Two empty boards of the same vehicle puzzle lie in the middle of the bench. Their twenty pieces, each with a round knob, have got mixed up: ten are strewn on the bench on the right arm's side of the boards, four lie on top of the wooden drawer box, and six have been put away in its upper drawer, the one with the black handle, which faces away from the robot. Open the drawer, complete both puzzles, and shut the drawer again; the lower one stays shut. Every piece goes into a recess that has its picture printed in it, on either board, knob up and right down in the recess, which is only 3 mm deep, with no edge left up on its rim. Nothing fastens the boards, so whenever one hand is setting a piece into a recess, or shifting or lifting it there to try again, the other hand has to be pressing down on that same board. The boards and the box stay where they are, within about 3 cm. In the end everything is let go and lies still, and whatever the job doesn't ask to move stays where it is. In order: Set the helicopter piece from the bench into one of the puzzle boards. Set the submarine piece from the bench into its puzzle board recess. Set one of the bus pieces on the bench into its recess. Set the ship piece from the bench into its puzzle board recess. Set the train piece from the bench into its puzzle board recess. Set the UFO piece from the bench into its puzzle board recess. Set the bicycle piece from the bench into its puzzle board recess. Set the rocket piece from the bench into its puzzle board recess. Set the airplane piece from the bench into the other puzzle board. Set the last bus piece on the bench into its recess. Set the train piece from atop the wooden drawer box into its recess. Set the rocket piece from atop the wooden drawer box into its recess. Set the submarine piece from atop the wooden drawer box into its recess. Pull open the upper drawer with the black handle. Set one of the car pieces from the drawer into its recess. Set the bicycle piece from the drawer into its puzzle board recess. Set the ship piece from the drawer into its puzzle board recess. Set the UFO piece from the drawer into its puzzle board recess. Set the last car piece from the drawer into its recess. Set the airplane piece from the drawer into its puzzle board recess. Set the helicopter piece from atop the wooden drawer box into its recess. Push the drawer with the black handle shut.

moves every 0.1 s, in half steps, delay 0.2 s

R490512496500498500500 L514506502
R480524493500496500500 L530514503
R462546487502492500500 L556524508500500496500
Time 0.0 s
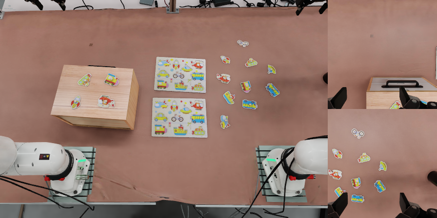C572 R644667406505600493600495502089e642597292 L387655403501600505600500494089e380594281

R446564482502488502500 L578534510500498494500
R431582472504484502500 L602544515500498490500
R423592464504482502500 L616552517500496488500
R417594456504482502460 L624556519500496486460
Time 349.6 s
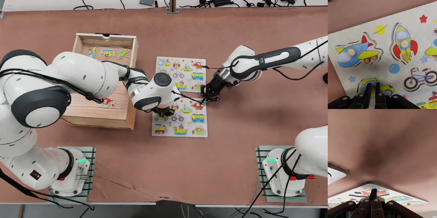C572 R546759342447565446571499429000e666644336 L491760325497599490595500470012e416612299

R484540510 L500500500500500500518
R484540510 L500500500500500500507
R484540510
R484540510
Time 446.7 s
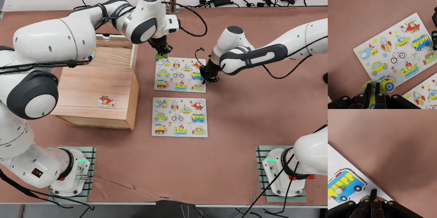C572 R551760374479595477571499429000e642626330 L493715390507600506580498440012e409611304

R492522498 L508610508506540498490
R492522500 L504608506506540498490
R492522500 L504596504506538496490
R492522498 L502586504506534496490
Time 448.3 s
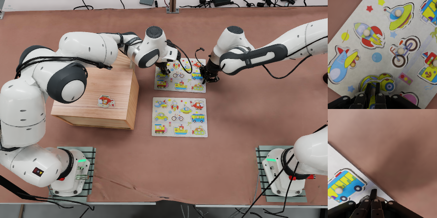C572 R551760374479595477571499429000e642626330 L494758390509600503556497417012e416629318

R492520498 L506484512506508498490
R492520498 L506484512506508498490
R492520498 L506484512506508498490
R492520498 L506484510506508498490
R492520498 L504488506504506498490
R492520498 L500490500
R492520498 L498492498
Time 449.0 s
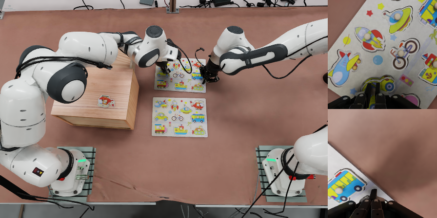C572 R551760374479595477571499429000e642626330 L495757392510599505553498415012e416629318

R492520498 L498492498
R492520498 L498492498
R492520498 L498494498
R492520498 L498494498
R492520498 L498494498
R492520498 L498494498
R492520498 L498492498
R492520498 L498494498
R492520498 L496494496
R492520498 L496494496
R492520498 L496494496
R492520498 L496494496
R492520498 L496494496
R492520498 L496494496
R492520498 L496498500
R492520498 L496502502504500502490
R492520498 L496506502
R492520498 L498510500
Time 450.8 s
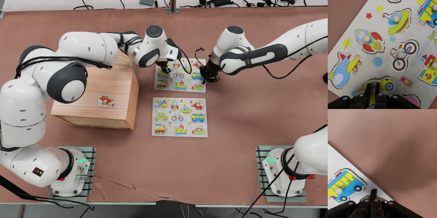C572 R551760374479595477571499429000e642626330 L495756392511599505552499415012e416629318

R492518498 L496512498
R492518498 L496514498
R492518498 L496514498
R492518498 L498514498
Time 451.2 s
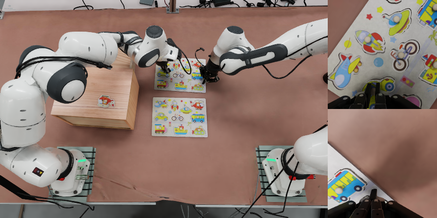C572 R551760374479595477571499429000e642626330 L495756392511599506551500414012e416629318

R492518498 L498514500
R492518498 L498514500
R492518498 L498514500
R492518498 L498516500
R492518498 L498516500
R492518498 L498516500
R492518498 L498514502
R492518498 L500514502
R492518498 L500514502
R492518498 L500514502
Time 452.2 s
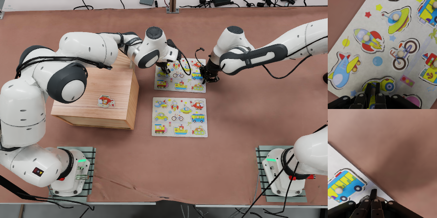C572 R551760374479595477571499429000e642626330 L495758392511599506551500414012e416629318

R492518498 L500516502
R492518498 L500516502
R492518498 L500514502
R492518498 L502512502
R492518498 L502508502
R492518498 L502506502
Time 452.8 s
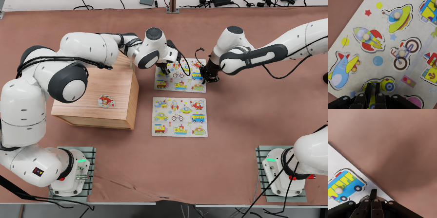C572 R551760374479595477571499429000e642626330 L494759392510599506551500414012e416630319

R492518498 L502504502
R492518498 L502504502
R492518498 L502504502
R492518498 L502502502
R492518498
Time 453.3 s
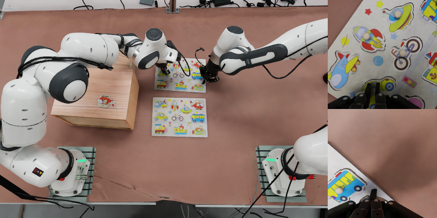C572 R551760374479595477571499429000e642626330 L494759392510599506552500414012e416630319

R492518498
R492518498
R492518498 L502502500498498500518
R492518498 L502502500498498500518
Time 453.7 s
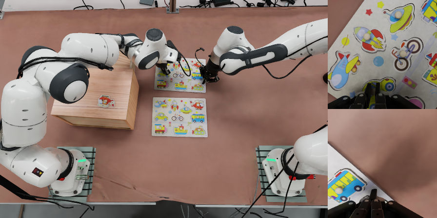C572 R551760374479595477571499429000e642626330 L495759392510599507552500415012e416630319

R492518498 L502502500498500500518
R492518498 L502502500498500500507
R492518498
R492518498
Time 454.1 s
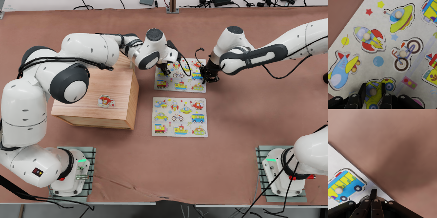C572 R551760374479595477571499429000e642626330 L495760392510599507553500415030e416630319

R492518498
R492518498
R492518498
R492518498
R492518498
R492518498
R492518498
R492518498 L500482500500498500500
R492518498 L500464498500496500500
R492518498 L500430498500484500500
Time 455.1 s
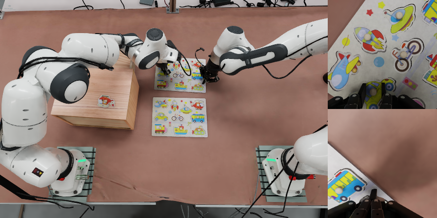C572 R551760374479595477571499429000e642626330 L495760393510599506553500415030e417630319

R492518498 L498398496500472500500
R492518498 L494360492498460500500
R492518498 L490334486500452500500
R492518498 L486320484500448502500
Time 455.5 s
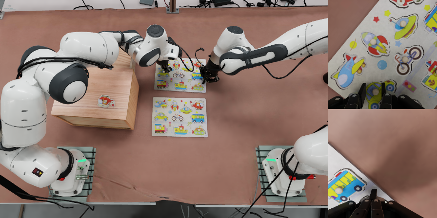C572 R551760374479595477571499429000e642626330 L496752394510599507562500421030e416627316

R492518498 L482320483500446502500
R492518498 L480324483500446500500
R492518498 L482332485500446500500
R492518498 L464342489500446500500
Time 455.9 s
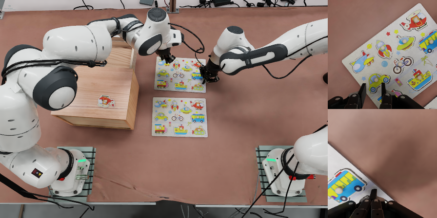C572 R551760374479595477571499429000e642626330 L496726394507599510580500440030e413617309

R492518498 L448350493500444500500
R492518498 L424388496500450498500
R492518498 L408424497498456498500
R492518498 L398452497498460498500
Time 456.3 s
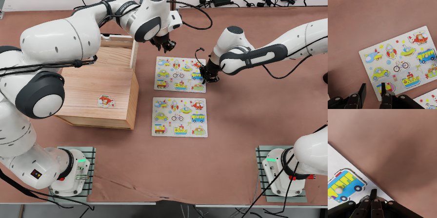C572 R551760374479595477571499429000e642626330 L492707395503599511592501461030e410611303

R492518498 L418478488498472498500
R492518498 L414490486498472498500
R492518498 L408492483498470498500
R492518498 L398492485500466496500
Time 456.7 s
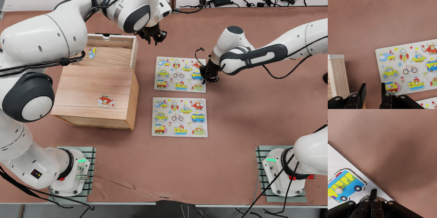C572 R551760374479595477571499429000e642626330 L480700398501599512598502480030e406606299

R492518498 L416488484500474496500
R492520498 L412488484500474494500
R492520498 L410488485502470494500
R492520498 L400490489502466494500
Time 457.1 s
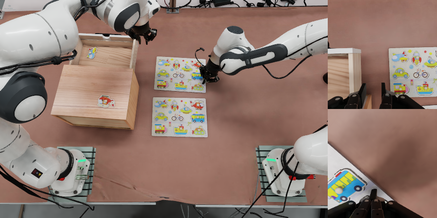C572 R551760374479595477571499429000e642626330 L468700399498599511600503493030e402604297

R492520498 L418490486502474494500
R492520498 L416490486502474494500
R492520498 L412488486502470494500
R492520498 L402490487504466494500
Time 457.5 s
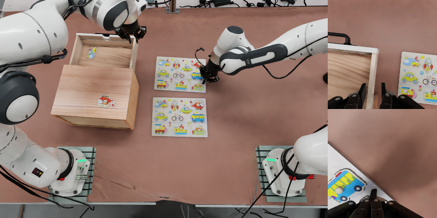C572 R551760374479595477571499429000e642626330 L456700401496599510600503507030e398602295

R492520498 L422490486504474494500
R492520498 L418490486504474494500
R492520498 L416490486502470494500
R492520498 L404490487502466494500
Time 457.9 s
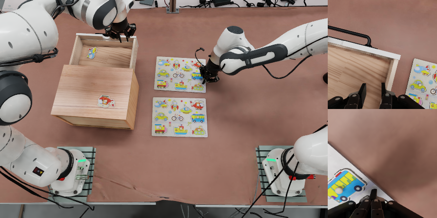C572 R551760374479595477571499429000e642626330 L445700403495599510598503521030e395600293

R492520498 L424490486502474494500
R492520498 L420490486504474494500
R492520498 L418490484504470494500
R492520498 L408492485504466494500
